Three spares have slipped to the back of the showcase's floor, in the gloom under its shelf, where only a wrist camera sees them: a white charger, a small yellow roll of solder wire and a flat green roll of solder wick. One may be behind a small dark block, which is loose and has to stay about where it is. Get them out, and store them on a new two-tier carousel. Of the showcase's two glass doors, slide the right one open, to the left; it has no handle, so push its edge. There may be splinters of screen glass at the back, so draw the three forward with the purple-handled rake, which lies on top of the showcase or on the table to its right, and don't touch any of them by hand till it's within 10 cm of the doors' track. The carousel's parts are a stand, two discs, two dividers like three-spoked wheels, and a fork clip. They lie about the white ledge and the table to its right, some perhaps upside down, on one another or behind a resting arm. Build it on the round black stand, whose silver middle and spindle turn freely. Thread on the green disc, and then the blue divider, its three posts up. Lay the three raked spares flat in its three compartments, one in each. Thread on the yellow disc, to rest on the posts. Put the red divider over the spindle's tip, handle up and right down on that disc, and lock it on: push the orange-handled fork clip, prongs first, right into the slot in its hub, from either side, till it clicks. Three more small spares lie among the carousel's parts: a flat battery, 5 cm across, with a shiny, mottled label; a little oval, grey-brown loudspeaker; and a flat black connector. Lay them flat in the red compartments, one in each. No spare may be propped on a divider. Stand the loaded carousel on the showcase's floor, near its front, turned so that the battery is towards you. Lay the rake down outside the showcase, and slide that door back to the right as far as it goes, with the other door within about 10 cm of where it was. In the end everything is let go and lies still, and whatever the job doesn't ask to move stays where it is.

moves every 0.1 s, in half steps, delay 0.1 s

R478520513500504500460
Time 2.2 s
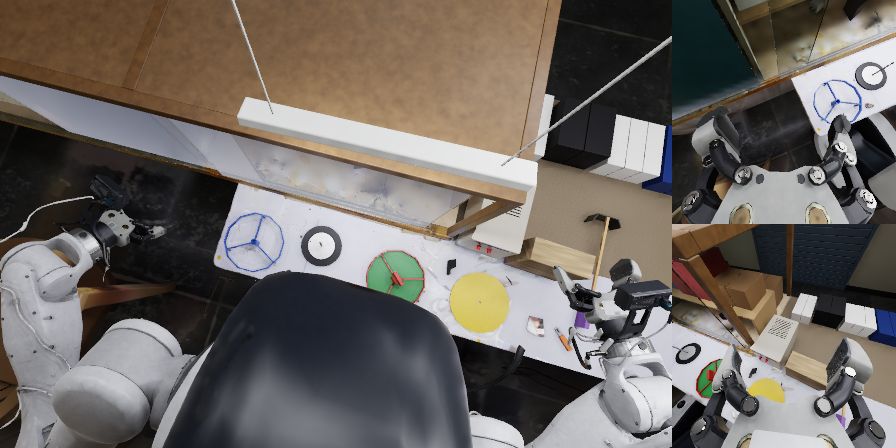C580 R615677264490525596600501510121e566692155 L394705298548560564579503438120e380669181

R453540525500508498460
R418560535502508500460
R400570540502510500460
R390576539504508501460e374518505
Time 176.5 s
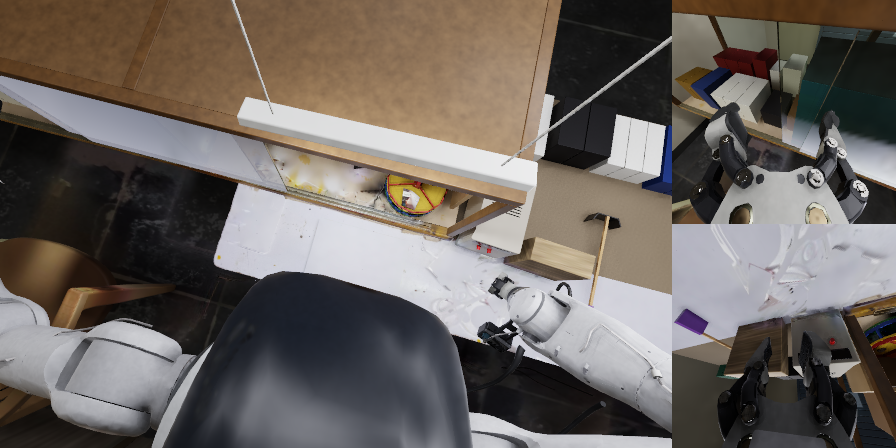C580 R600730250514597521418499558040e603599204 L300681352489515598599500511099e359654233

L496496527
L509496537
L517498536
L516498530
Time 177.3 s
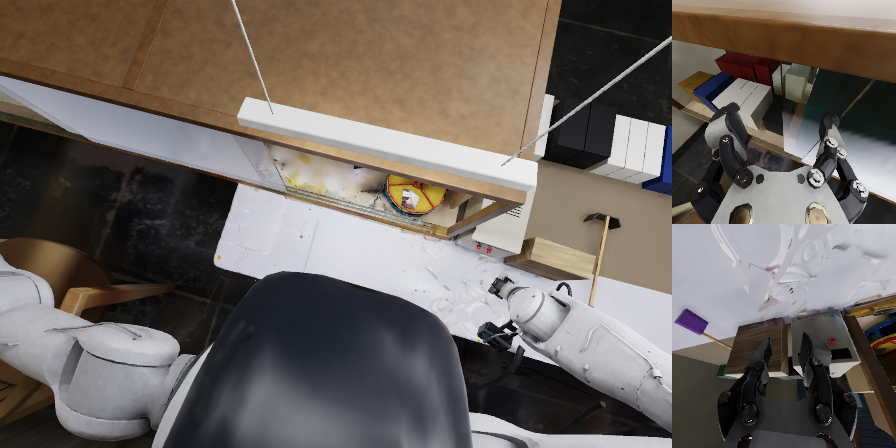C580 R600730250514597521418499558040e603599204 L300678361488517598599501512099e360652243

L500506498
L500506498
L500506498
L500506498
L502504500
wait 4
L506502497
L514502496
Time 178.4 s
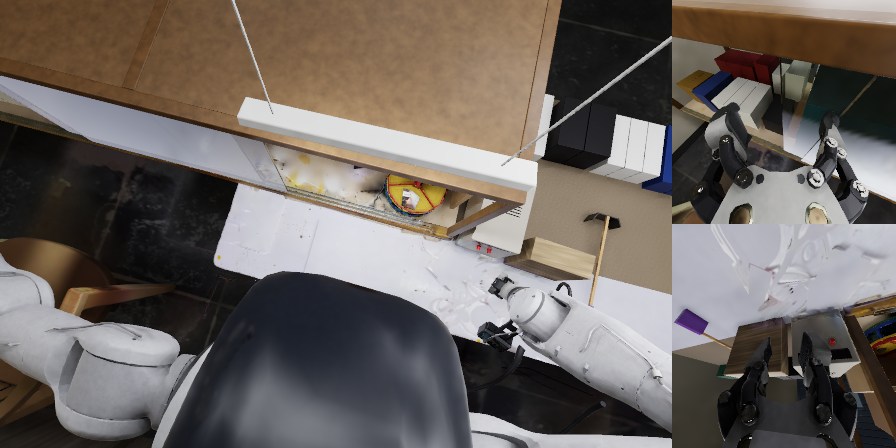C580 R600730250514597521418499558040e603599204 L300679361488517598599501513099e360652241

L521502493
L527502492
L539502489
L553504487
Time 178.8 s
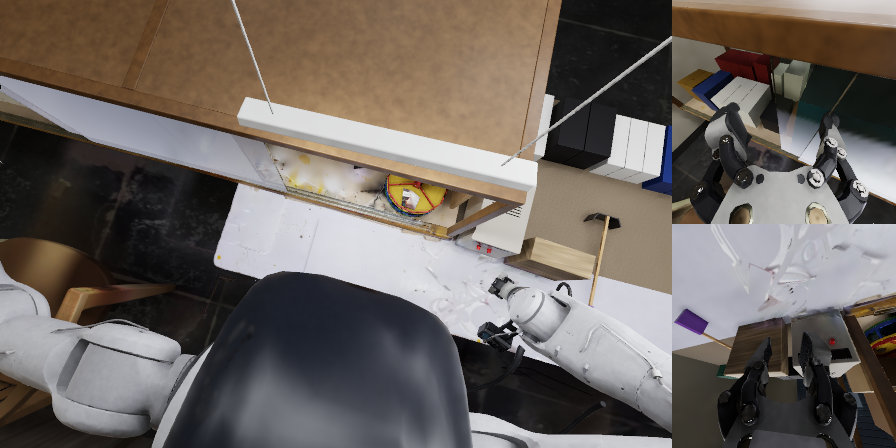C580 R600730250514597521418499558040e603599204 L303679359486517598599501514098e359653236

L573506486500508500500
L582508483500508500500
L590510482500510500500
L594510481500512500500
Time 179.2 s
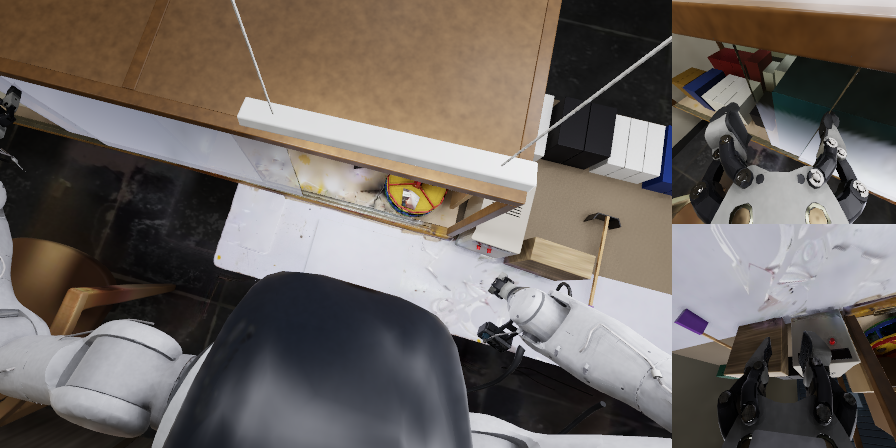C580 R600730250514597521418499558040e603599204 L318680356489517598599500511098e359657224

L595510483500510500500
L593512483498510500500
L594510481498512500500
L594510481500510500500
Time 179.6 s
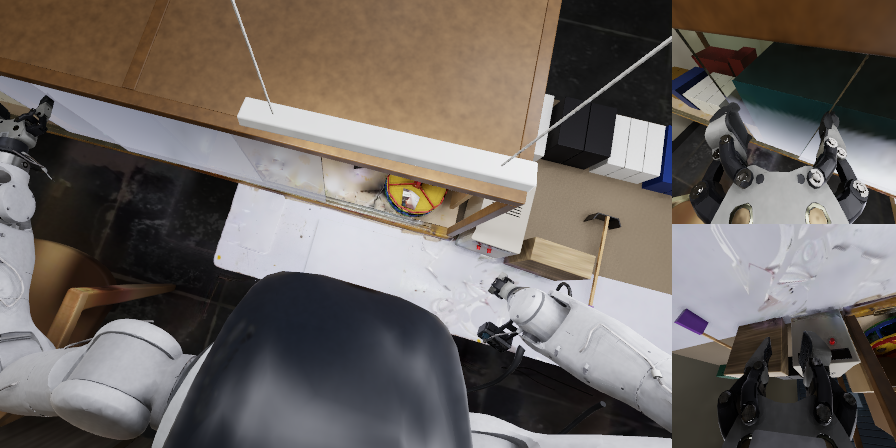C580 R600730250514597521418499558040e603599204 L332681352493517598600501507098e361660216

L592510481500510500500
L593512483500510500500
L594512481500510500500
L596514481500512500500
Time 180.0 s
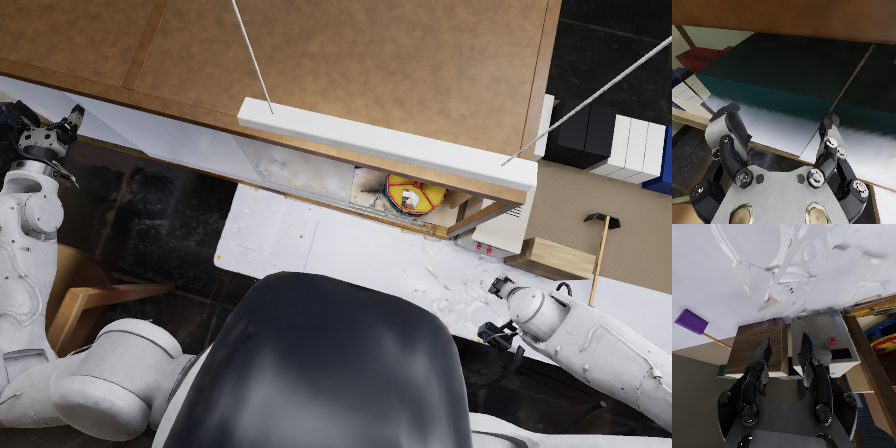C580 R600730250514597521418499558040e603599204 L348683349497517599600501503098e363662209

L596514481498512500500
L594514481498510500500e517518477
L596512481500510498500e517520479
L596510481500510498500
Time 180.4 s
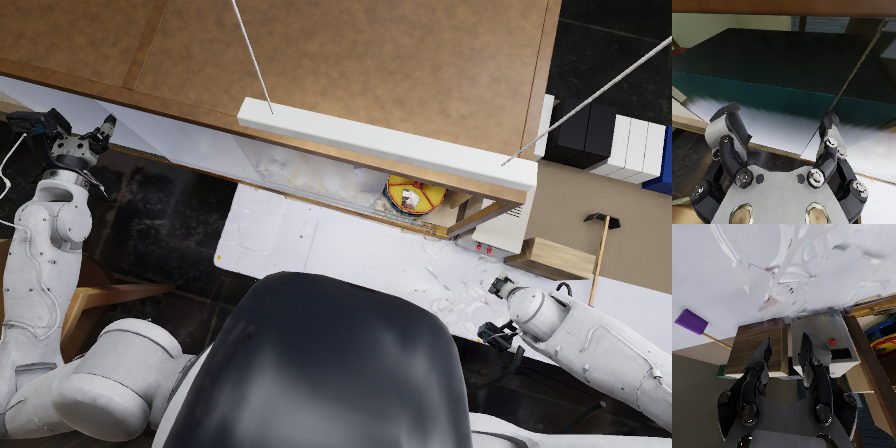C580 R600730250514597521418499558040e603599204 L367686344503517598600501497098e366665203

L596510481500512500500
L596512481500512498500
L596514481498510498500
L596512479498510500500
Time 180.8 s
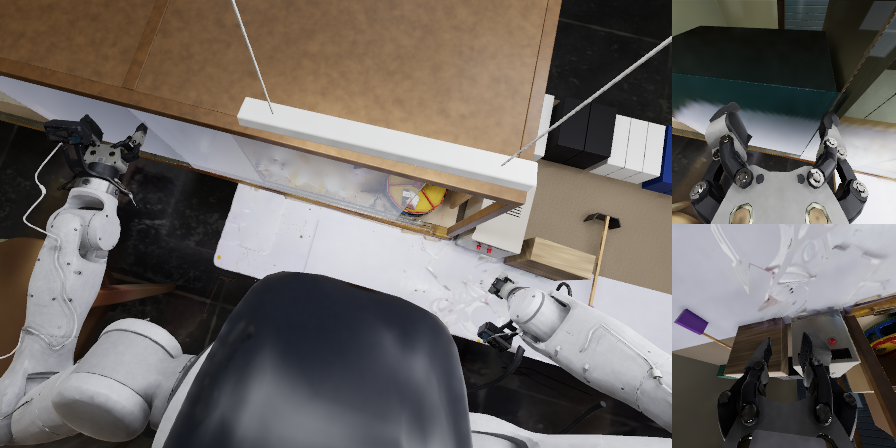C580 R600730250514597521418499558040e603599204 L382687341507517598600501492098e367667201

L584510481500508498500
L571510484500508498500
L553506489
L547502490e510512497
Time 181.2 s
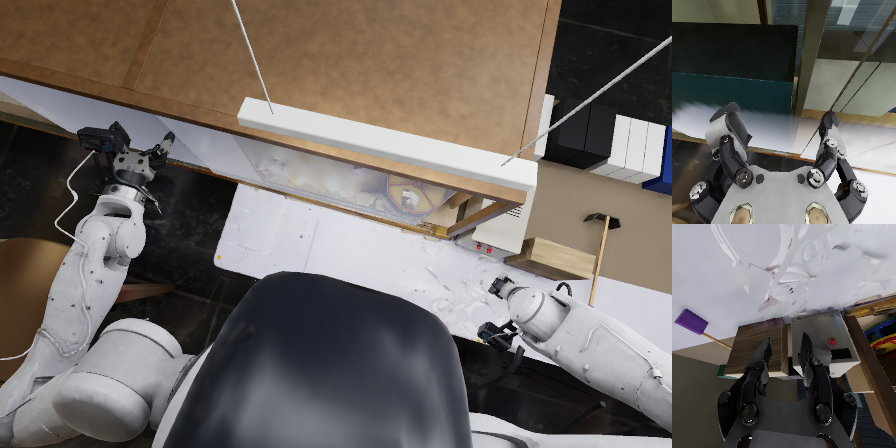C580 R600730250514597521418499558040e603599204 L395689338511517598599501489098e369668200

L537502491e510514497
L533502493
L520500497
L514500498
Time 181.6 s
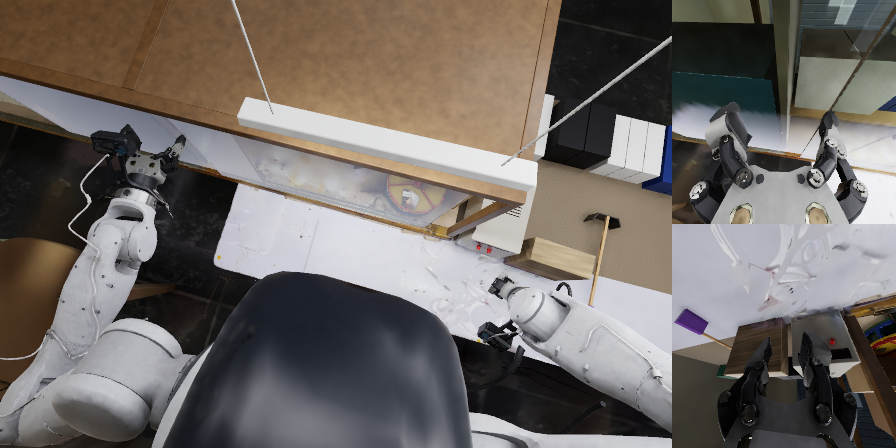C580 R600730250514597521418499558040e603599204 L400689336511517598599501489098e370669199

L498498498
L486500498
L477502483
L474504471
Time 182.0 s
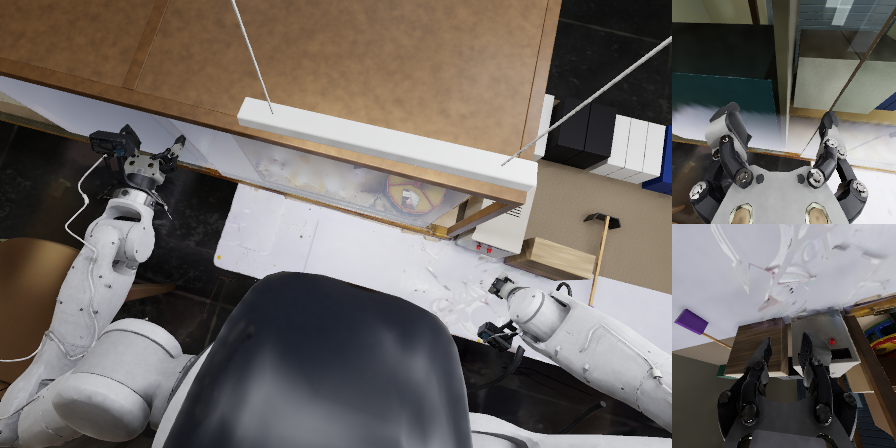C580 R600730250514597521418499558040e603599204 L399689335513517598599501487098e370668196

L472508445
L468508426
L477510449
L492506483
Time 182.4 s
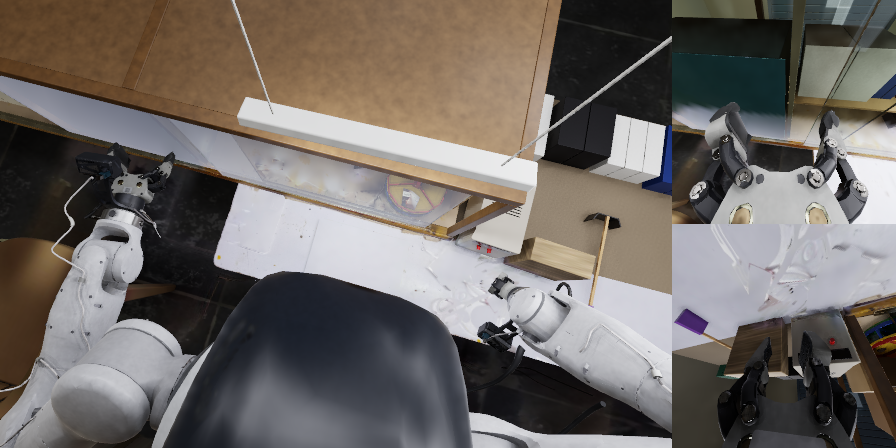C580 R600730250514597521418499558040e603599204 L394690325513517598599501487099e372664187

L502498500
hold
hold
hold
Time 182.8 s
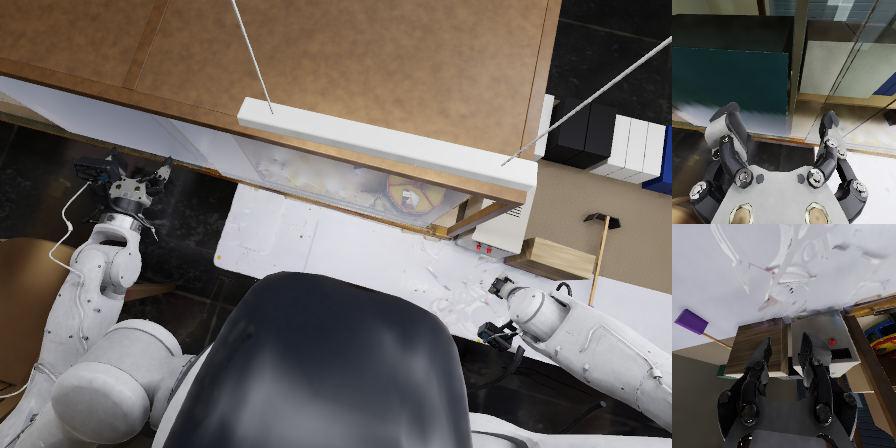C580 R600730250514597521418499558040e603599204 L393690324512517598599501488099e373663186

hold
hold
hold
hold
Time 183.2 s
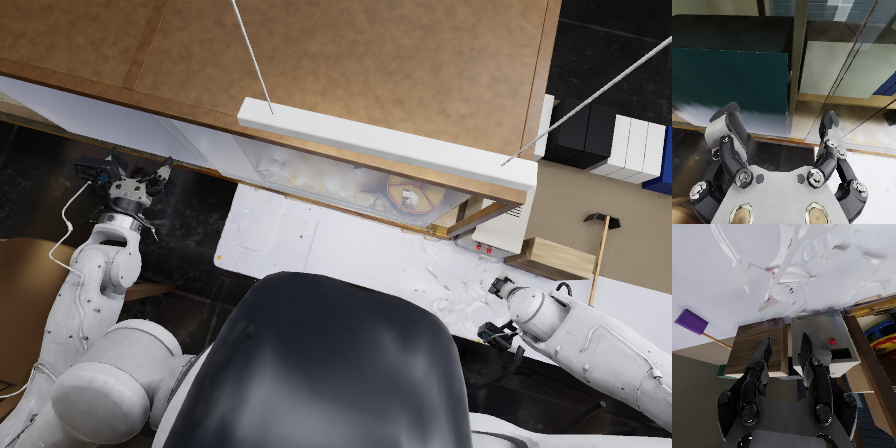C580 R600730250514597521418499558040e603599204 L393690324512517598599501487099e373663186

hold
hold
hold
hold
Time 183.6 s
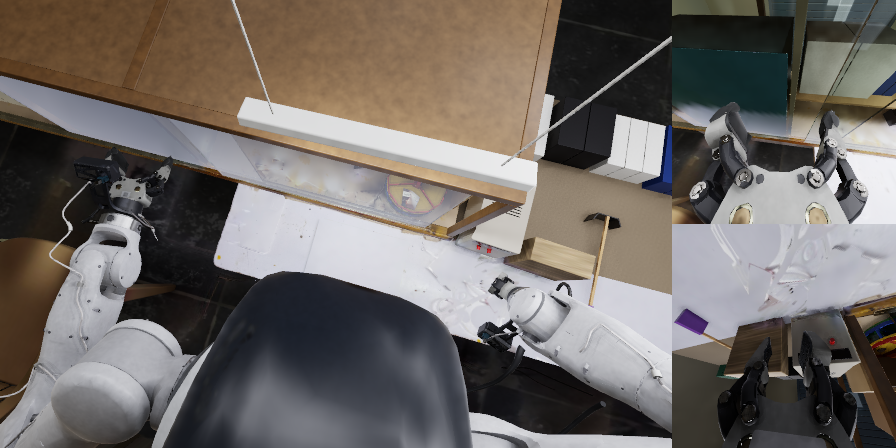C580 R600730250514597521418499558040e603599204 L393690324512517598599501487099e373663186

done
